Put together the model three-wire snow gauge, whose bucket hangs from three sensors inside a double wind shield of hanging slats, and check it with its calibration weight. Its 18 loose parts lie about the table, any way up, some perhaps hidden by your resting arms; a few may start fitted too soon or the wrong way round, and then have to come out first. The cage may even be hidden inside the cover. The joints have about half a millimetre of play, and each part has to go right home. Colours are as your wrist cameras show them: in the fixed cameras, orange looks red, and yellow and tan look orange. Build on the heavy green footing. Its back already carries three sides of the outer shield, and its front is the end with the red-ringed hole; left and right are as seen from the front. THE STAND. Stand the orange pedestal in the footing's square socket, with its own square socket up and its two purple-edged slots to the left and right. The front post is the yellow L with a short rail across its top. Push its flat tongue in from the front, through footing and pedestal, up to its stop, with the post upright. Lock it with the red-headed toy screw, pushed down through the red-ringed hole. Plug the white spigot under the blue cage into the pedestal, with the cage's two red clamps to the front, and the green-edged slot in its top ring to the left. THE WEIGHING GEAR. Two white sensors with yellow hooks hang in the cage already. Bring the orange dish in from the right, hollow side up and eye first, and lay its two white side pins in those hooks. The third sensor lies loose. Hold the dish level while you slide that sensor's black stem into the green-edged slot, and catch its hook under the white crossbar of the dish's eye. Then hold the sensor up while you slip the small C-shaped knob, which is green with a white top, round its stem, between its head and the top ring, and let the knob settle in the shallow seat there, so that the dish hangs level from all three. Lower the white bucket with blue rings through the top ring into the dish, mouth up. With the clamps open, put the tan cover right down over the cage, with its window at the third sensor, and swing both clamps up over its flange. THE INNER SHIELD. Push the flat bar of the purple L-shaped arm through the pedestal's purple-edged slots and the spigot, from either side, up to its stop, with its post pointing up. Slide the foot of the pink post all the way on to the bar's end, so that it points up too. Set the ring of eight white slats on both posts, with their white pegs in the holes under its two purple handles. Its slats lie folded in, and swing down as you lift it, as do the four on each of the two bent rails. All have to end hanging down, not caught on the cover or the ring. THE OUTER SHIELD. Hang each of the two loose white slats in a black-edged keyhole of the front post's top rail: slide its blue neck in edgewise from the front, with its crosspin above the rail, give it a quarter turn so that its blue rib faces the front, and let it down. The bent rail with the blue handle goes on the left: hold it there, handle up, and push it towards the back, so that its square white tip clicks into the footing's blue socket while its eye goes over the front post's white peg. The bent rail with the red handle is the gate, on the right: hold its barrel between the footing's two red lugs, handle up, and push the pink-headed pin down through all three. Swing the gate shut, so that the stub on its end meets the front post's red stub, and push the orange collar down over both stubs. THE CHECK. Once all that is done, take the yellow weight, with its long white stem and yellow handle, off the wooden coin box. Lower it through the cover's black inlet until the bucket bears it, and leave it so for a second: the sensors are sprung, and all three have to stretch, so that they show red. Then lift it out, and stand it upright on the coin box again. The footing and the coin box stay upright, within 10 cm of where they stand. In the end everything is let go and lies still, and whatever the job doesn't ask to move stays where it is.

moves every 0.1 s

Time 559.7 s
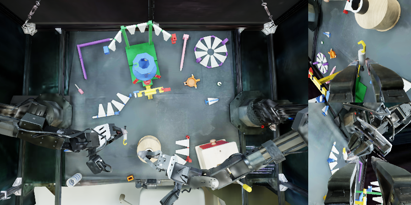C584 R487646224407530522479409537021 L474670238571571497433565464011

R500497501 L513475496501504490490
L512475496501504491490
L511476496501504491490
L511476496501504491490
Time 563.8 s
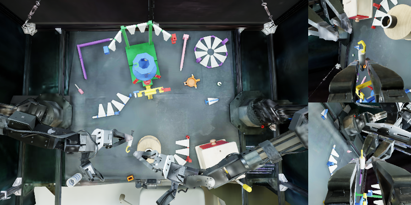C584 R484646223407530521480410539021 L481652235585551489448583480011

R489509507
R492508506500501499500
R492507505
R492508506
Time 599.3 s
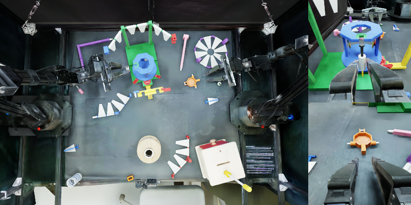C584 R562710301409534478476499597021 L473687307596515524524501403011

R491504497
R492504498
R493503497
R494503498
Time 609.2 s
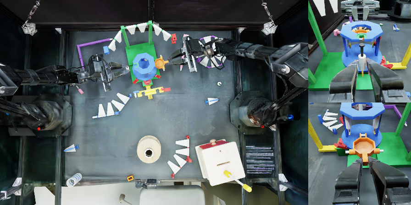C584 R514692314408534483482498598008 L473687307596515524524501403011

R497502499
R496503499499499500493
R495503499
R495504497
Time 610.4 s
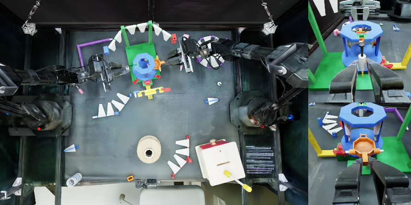C584 R509691314407534483481498598008 L473687307596515524524501403011

R496505498
R495505498
R495504499
R495504499
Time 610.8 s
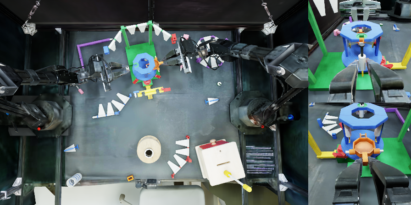C584 R507691313407534483481498598008 L473687307596515524524501403011

R497504499
R497505498
R496505498
R495504499
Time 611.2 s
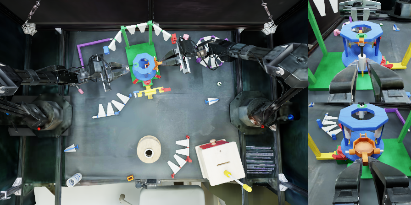C584 R506691313407534483481498598008 L473687307596515524524501403011

R495504498
R496505499
R496504498
R496504498
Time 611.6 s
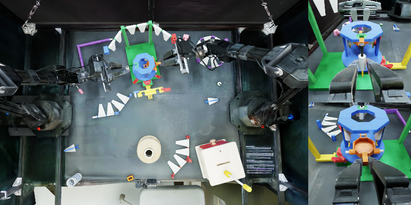C584 R505691313407534483481498598008 L473687307596515524524501403011

R496504499
R496505499
R496505498
R496504498
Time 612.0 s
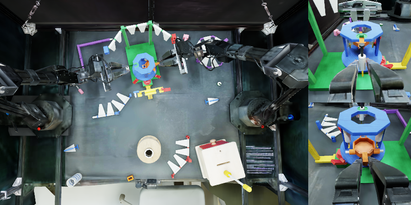C584 R503691312407534483481498598008 L473687307596515524524501403011

R495504498
R495504499
R495504499
R495504498
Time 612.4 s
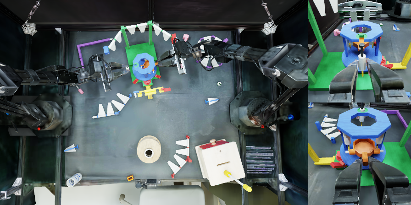C584 R502691312408534483481498598008 L473687307596515524524501403011

R497504498
R498504499
R499504499
R500504500
R500504500
R500504500
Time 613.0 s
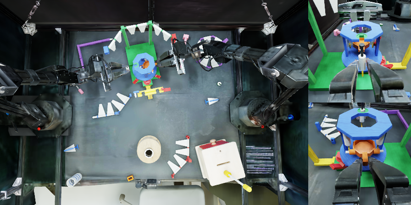C584 R501691312408534482481498598008 L473687307596515524524501403011

R500503500
R500502499
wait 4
R499501499
R497500500
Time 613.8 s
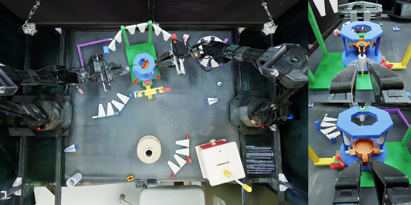C584 R501692312408534482481499598008 L473687307596515524524501403011

R496500499
R495499500
R495499500
R496499500
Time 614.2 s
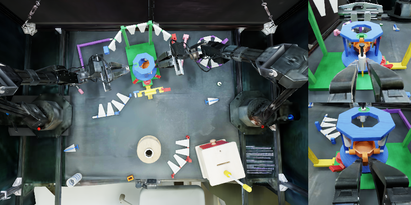C584 R499692311408535482480499598008 L473687307596515524524501403011

R495499500
R495499500
R495500500
R496500500
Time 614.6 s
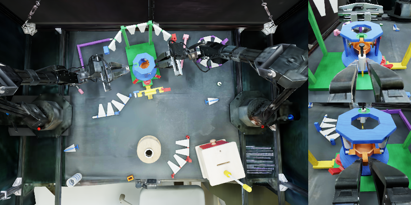C584 R498693311408535482480499598008 L473687307596515524524501403011

R497499501
R498498500
hold
R499499501
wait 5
R500501501
R500502501
R500504500
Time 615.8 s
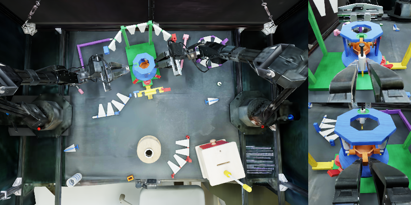C584 R497693311408534482481499598008 L473687307596515524524501403011

R500504499
R500503499
hold
hold
hold
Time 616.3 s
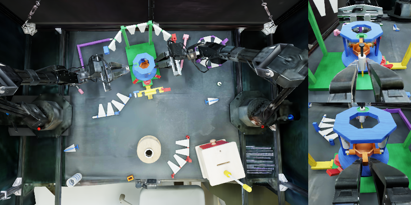C584 R497694311408534483481499598008 L473687307596515524524501403011

L505501501
L509502502501501500490
L511503501
L508502500
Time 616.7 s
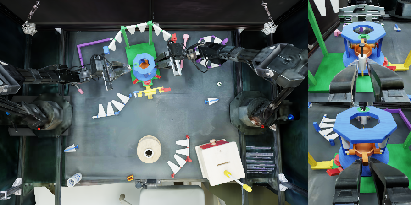C584 R497694311408534482481499598008 L474688308596515524524501403011

L508501499
L509502499501501499490
L511502499
L511502500
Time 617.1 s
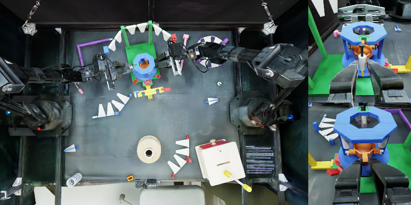C584 R497694311408534482481499598008 L477689309596515524524501403011

L508500499
L506499498
L504500498
L503500498
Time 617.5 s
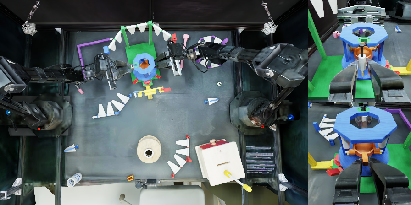C584 R497694311408534482481499598008 L478689309596514524524501403011

L502501498
L502500498
L502500498
L502500498
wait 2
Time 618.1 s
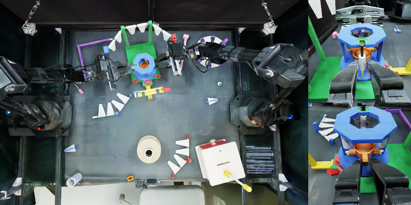C584 R497694311408534482481499598008 L479689308596514523523502403011

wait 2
L501499500
L503498500500500499490
L503498500
L502498500
hold
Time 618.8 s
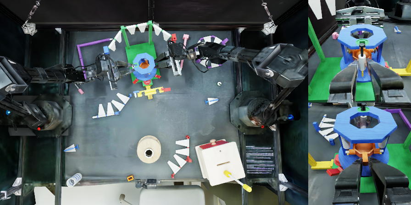C584 R497694311408534482481499598008 L479688308596513523523502403011

hold
hold
L501498499
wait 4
L499498500
L499498500
L499498501
L499498501
hold
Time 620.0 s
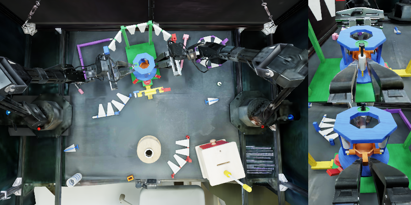C584 R497694311408534482481499598008 L480688308596513523523502403011

hold
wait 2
L502501500
L504501501
L506501502500501499490
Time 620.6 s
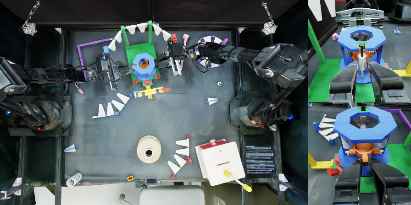C584 R497694311408534482481499598008 L480687309596513523523502403011

L507501502
L507503501
L507504501
L506504500
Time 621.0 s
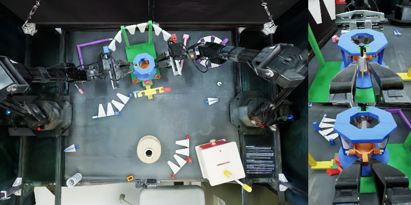C584 R497694311408534482481499598008 L482687309597512522522502403011

L504504500
L502504500
L501504500
L501504500
L501504500
L501503500
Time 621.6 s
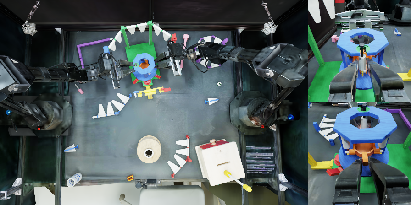C584 R497694311408534482481499598008 L483688309597512522522502403011

hold
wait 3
L500501499
hold
hold
